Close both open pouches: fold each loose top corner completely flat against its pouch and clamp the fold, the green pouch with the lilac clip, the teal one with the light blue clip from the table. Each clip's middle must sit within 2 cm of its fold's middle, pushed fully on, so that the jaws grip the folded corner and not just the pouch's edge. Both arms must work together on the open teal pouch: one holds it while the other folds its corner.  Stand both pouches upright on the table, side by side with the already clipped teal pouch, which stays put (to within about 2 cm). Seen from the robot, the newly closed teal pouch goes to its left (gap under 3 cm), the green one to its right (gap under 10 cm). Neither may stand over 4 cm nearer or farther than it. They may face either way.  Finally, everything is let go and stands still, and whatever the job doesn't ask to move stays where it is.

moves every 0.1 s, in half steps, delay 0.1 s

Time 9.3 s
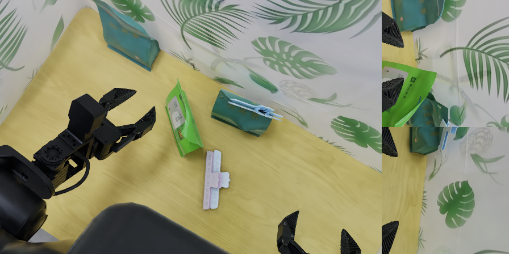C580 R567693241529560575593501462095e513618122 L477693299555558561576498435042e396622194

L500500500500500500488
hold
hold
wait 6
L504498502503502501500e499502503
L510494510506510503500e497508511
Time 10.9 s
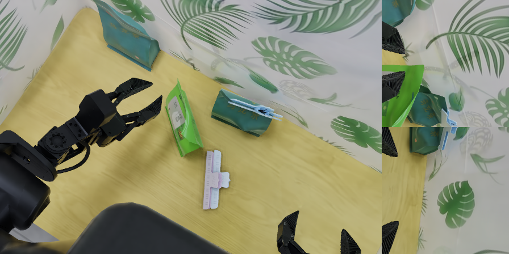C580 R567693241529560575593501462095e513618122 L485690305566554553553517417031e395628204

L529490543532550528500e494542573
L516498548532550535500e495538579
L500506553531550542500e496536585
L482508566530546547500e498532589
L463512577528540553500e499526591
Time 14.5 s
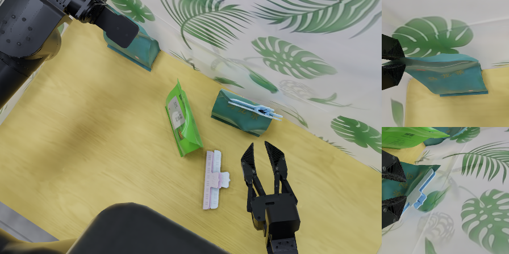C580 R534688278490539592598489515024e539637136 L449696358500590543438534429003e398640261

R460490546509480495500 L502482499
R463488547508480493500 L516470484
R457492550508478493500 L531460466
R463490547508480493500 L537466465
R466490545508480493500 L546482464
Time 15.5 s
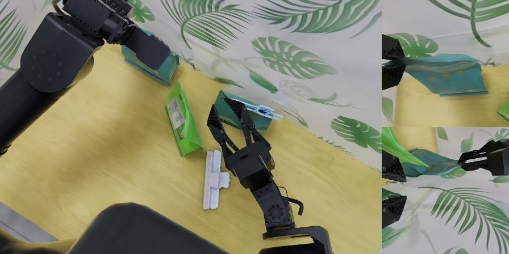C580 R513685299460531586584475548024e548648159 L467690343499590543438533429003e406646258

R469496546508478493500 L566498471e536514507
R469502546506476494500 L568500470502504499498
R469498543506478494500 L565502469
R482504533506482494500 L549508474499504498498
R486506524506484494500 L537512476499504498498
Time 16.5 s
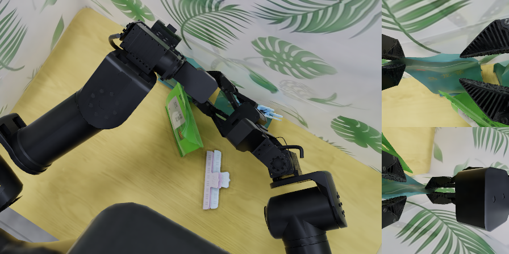C580 R503687311439528574566466567024e556650180 L486693332502590543435534432003e417651255

R498502504 L507508496
L502510499
L500512500
L500512500
L500508500
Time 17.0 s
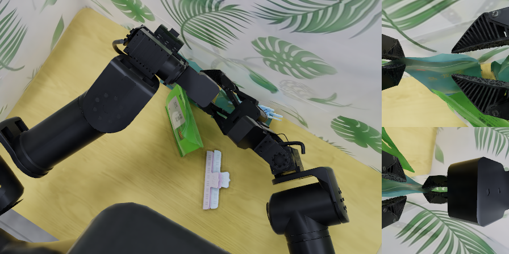C580 R503688312438528573564465568024e557649182 L488696331502590543435534432003e418651254

Re511496503
Re511496503
hold
hold
hold
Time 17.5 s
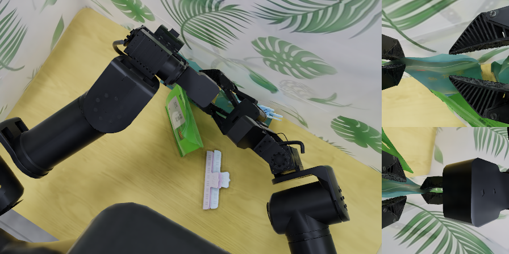C580 R503688312437528573564465569024e558649183 L488696331503590543435535432002e418651254

R503518510
R504532519501502502500
R500534521
R497522515
R496516514500500500489
R496514514501500502489
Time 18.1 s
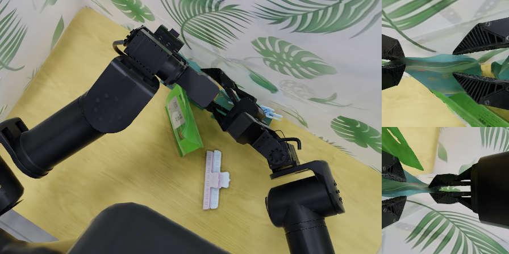C580 R504694316438527573565465568022e557649187 L488696331503590543435535432002e418651254

R499516510500500500491e510494522
R500518504e516492516
R503524501498500497493
R501528502496500498493
R502532503495500499495
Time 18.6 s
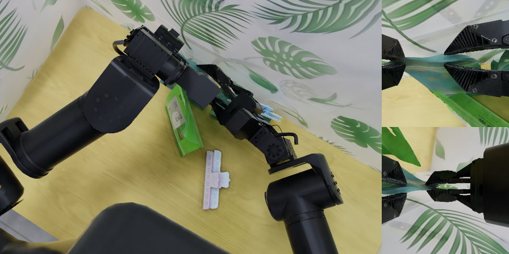C580 R502694319437524574565464567013e558649191 L488696331503590544435535432002e418651254

R503536501495500499500
R510536497494502497489
R512536493494504497490e511496503
R514534492491504496492e512496500
R516532491493502495493
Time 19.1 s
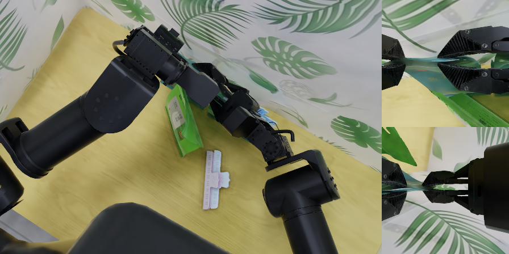C580 R500694320436523574565464567006e557649193 L488696331503590544435535432002e418651254

R518532492493502495495
R518532492493504495500
R518532492494504497500
R519532493494504497497
R519532493494504497497
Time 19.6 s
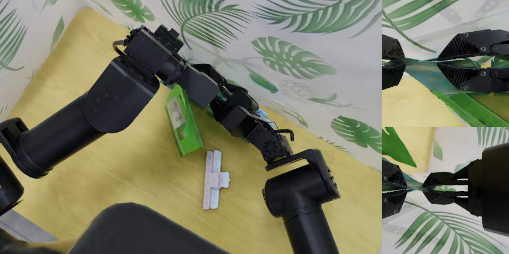C580 R500694319436524573564464568003e558648193 L488696331503590544435535432002e418651254

R519532493494504497498
R519532493494504497498
R519532493494504497498
R518532494494504497498
R518532494494504497498
R519532493494504497498
R519532493493504495498
R518530494493504495498
R519530493494504497498
R519530493494504497498
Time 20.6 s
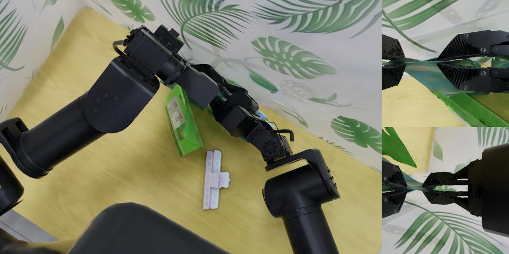C580 R500694319436524573564464568002e558648193 L488696331503590544435535432002e418651254

R519532493494504497498
R519528493494504497514 L500500500498500501522
R518526492494504497511 L500500500500500500522
R516518488494502497512 L500500500500500500519
R512502484496502498506 L502496503502500499508
R509488479 L494480501503500498500
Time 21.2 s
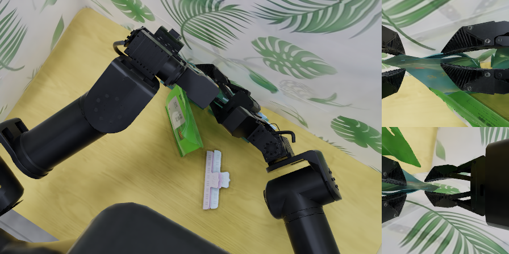C580 R502696318438527574565465568015e559648191 L487697331502590543435534432023e416651253

R505472476e527492471 L487466498507500496500
R508460470e532490463 L475452496509500495500
R513458462 L469444495510500494500
R514468464487500489516 L478462499507500496500
R514482471475500477516 L490488499
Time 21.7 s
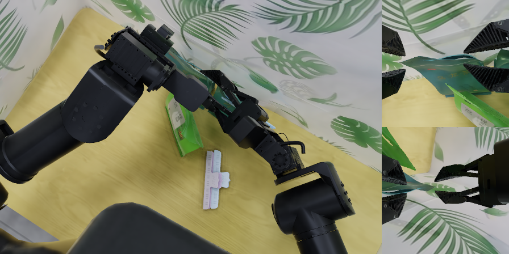C580 R506690311440533573564466569019e566646184 L483687329506588548436540435023e412649252

R509472476478498474513 L497498502
R515478478478498474505 L499496503
R521486476476498475500 L499496503
R525488479476500475500 L499496503
R534492478476500475500 L499496503
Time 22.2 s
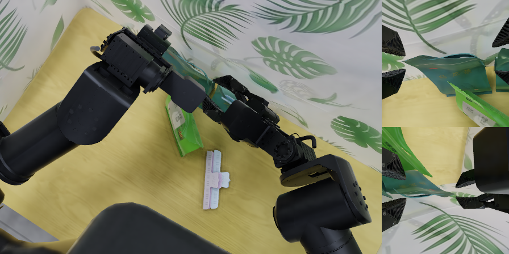C580 R512688304452563561557470576031e573642186 L483687329506588548436540435023e410649251

R535494477476498475500
R546496476478500474500
R550496475479500475500
R530496485487498485500
R528494488490500487500
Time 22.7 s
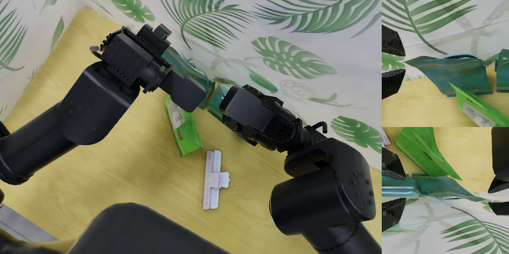C580 R523689298467582546552475581031e578637196 L483687329506587548436540435023e410649251

R528498481488500486500
R528496484489500488500
R525496488491500492500 Le507504492
R517498490493500492500 Le508504491
R514500492493500492500
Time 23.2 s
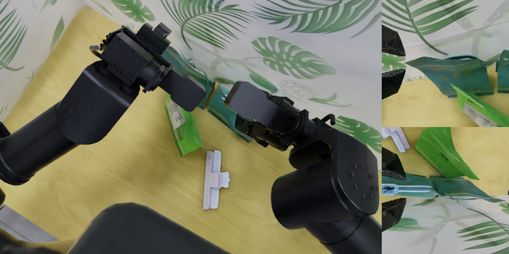C580 R530689294475589538552479583031e582632202 L483687330506587548436541435023e411649251

R508502491491500492500
R509502492491500492500
R510504494491500492500
R512506493490500490500
R509504495491500492500e492494523
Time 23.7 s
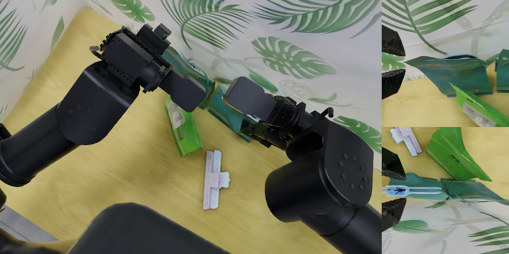C580 R532691291482594530551483584031e583630207 L483687330506587548436540435023e411650250

Re493502511
hold
R497504495
R498504497
R499502498
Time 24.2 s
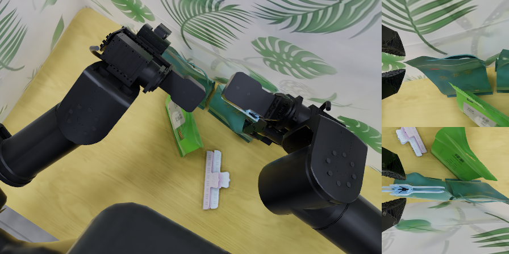C580 R533690291484594528551483584031e581629210 L483687330506587548436540435023e411650250

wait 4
R477510516502500503500
R459518528503500505500
R461514525503500505500
R476514518
R487518517
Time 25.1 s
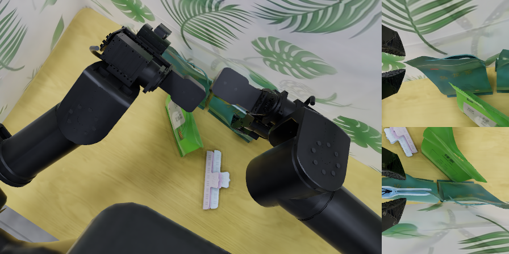C580 R526694295481594529551484585031e577632212 L483687330506587548436540435023e411650250

R487522514
R489520513
R493512508
R499504505502502499469
R500500504502500499469e493508495
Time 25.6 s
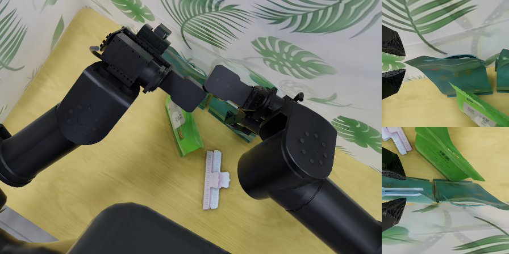C580 R524698297481594530551483584023e574634213 L483687329506587548436540435023e411650250

R498500501500500500477
R497500499499500503489
R497500499501500502489
R500500500500500500488
hold
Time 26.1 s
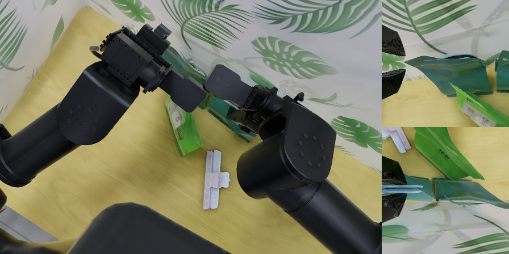C580 R524698298481593530551483584013e573635212 L483687329506587548436540435023e411650250

hold
hold
hold
R500496500
R500492500
R504492500500490500490
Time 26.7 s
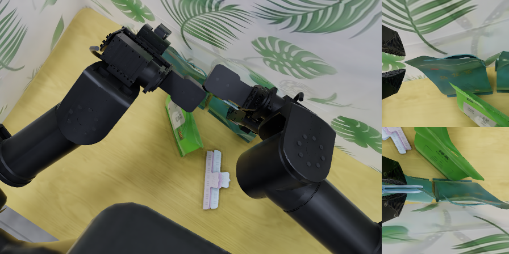C580 R524697297481594529551484584013e574634212 L483687329506587548436540435023e411650250

R510494501502480499490
R520496502502476499490
R525496504502476499490
R528494505502478499490
R528496505502478499490
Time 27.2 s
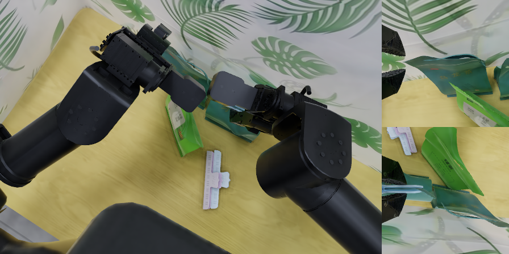C580 R525697296474593524532485594012e579631211 L483687329506587548436540435023e411650250

R522496506502488496490
R517498506
R512498505
R509498504
R509498504
